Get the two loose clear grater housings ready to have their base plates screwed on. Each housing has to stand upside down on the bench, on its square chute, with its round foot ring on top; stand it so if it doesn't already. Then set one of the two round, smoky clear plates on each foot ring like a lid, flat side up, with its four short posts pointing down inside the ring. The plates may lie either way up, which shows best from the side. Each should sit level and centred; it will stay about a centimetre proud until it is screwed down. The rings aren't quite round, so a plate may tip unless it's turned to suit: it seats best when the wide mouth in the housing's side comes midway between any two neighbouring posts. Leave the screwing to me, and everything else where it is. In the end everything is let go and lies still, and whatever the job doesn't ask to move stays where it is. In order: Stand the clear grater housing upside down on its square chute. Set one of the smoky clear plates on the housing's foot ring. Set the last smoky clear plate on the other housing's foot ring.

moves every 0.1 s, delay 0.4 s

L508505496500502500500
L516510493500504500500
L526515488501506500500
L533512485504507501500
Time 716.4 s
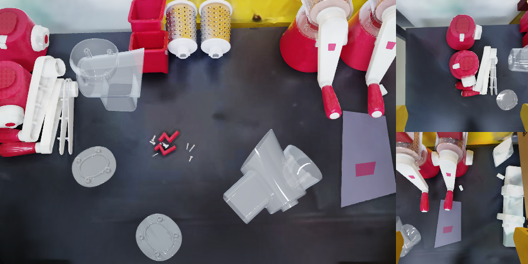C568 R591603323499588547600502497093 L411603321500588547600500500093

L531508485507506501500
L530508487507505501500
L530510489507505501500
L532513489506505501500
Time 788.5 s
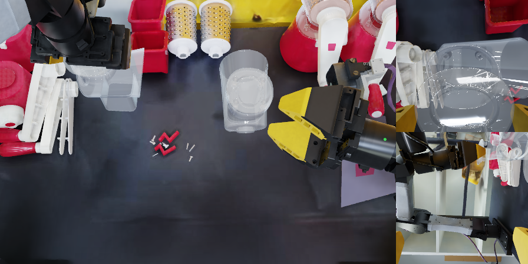C568 R522628304404502528503600503092 L457640334497598521600505494076

L501506507502499498490
L500506505
L500506505
L500506504
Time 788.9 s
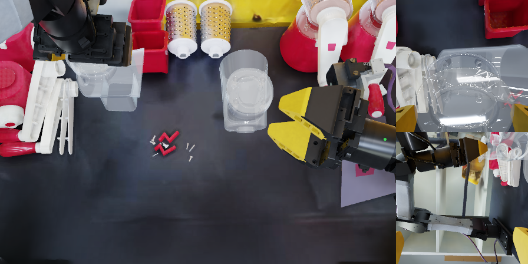C568 R522628304404502528503600503092 L458641335497597522600504494076

L499506504
L499506503
L499504502
L501502502
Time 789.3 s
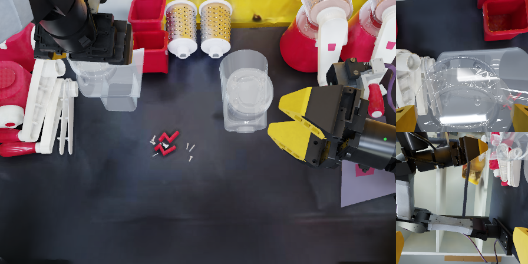C568 R522628304404502528503600503092 L458641336498597523600504494076

hold
hold
hold
hold
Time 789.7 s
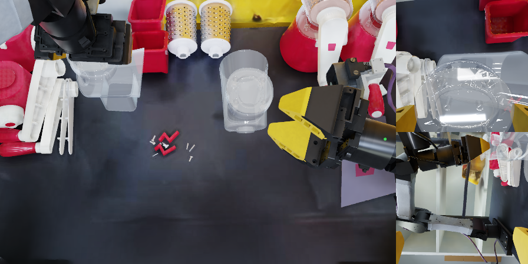C568 R522628304404502528503600503092 L457642337498597524600504495076

hold
L499502500
L498503501
L498506500
L499508500
L500510499
L501509500
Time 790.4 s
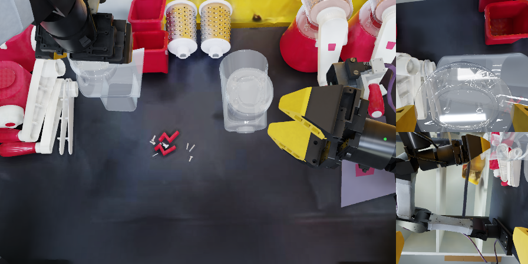C568 R522628304404502528503600503092 L457643337498597524600504495076

L501506501
L501503500
L500503500
L500503500
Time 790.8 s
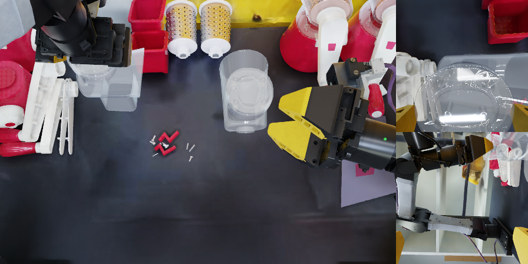C568 R522628304404502528503600503092 L457645337497597524600504495076

L500503499
L500503499
L500503499
L500503499
L500503499
L500503499
L500503499
L500503499
L500503499
L500503499499500500517
L500503499499500500517
L500502499499500500514
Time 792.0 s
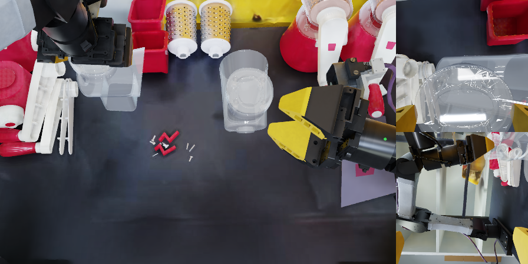C568 R522628304404502528503600503092 L457645338498597524600503495076

hold
L501496501
L501496501
L501488501
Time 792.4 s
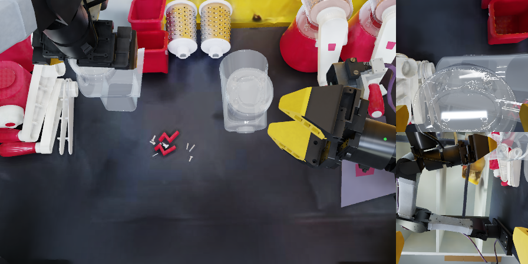C568 R522628304404502528503600503092 L457647337498597523600504495091

L500480501
L498468496504500499500
L495461490505500500500
L488460474508500500500
L484453464513500499500
L480456456515500499500
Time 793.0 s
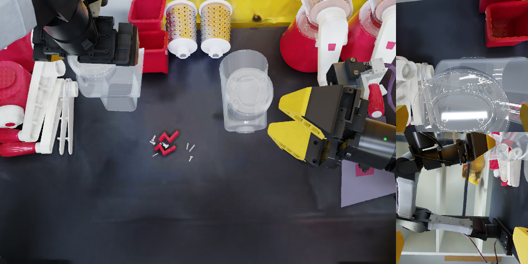C568 R522628304404502528503600503092 L458644339499597525600502495092

L478467454515499501500
L481481461512499502500
L483489468510498503500
L485489475509497502500
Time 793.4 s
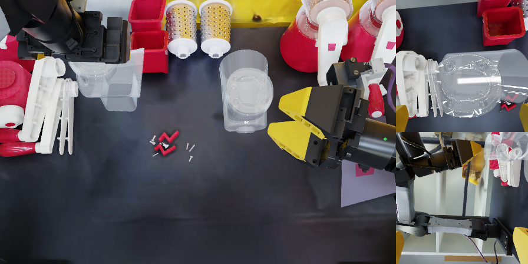C568 R522628304404502528503600503092 L455635333502595532600500495092

L487488479509497501500
L488488482509497501500
L489489484508497501500
L490491487507497501500
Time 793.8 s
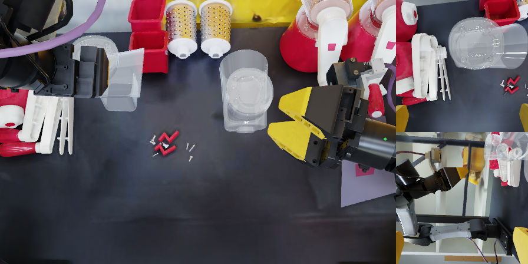C568 R522628304404502528503600503092 L451629321503591542600501493092

L490493489506496501500
L490494489505496501500
L490493489505497501500
L490493488505497501500
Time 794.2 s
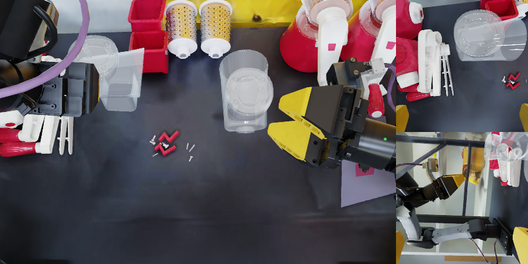C568 R522628304404502528503600503092 L449627316503588548600501492092

L491494489505497501500
L492496491504497501500
L492497494503497502500
L493498495502497502500
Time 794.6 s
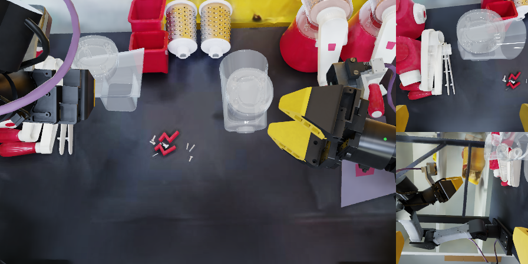C568 R522628304404502528503600503092 L448626313503586550600500493092

L493498495502497502500
L493498495502497502500
L494498496501498501500
L495498497
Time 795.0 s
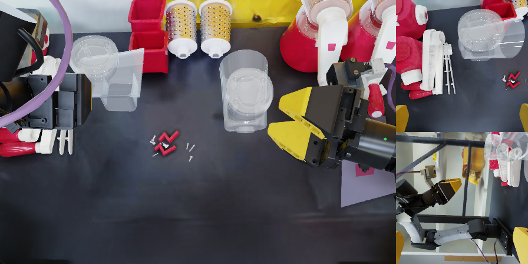C568 R522628304404502528503600503092 L447625312503585552600500493092

L497499499
hold
hold
hold
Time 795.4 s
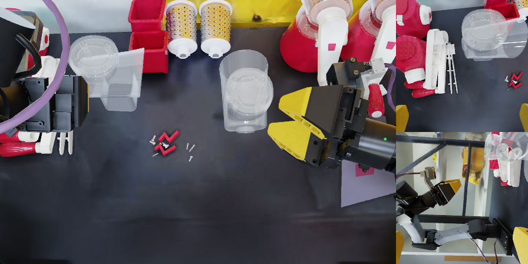C568 R522628304404502528503600503092 L446625311502584553600502494092

hold
hold
hold
hold
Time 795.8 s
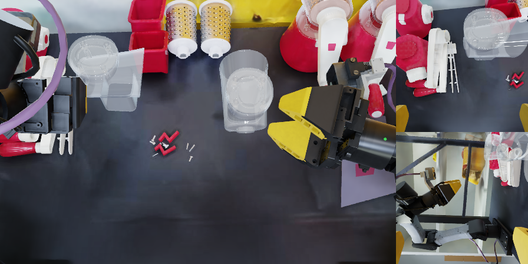C568 R522628304404502528503600503092 L446625311501585553600502495092

hold
hold
hold
hold
